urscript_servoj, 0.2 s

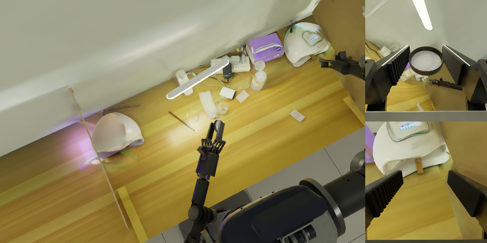R joints 34 43 -83 -99 28 23 118, 496 -703 104, 63 -18 -76, -28 -96 0, 68. L joints 101 100 -38 -103 59 10 -100, 395 -60 260, 76 -64 11, -42 -35 84, 50. Camera 133 202 1429, 27 -12 -95, -43 -90 -1
servoj([0.5959, 0.7509, -1.4410, -1.7285, 0.4961, 0.4074, 2.0539]) # right
rq_move(22) # right
servoj([1.7554, 1.7399, -0.6568, -1.8018, 1.0304, 0.1829, -1.7507]) # left
rq_move(84) # left

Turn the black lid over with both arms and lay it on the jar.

rq_move(17) # right
servoj([1.7695, 1.7397, -0.6560, -1.8087, 1.0543, 0.1681, -1.7830]) # left
rq_move(105) # left
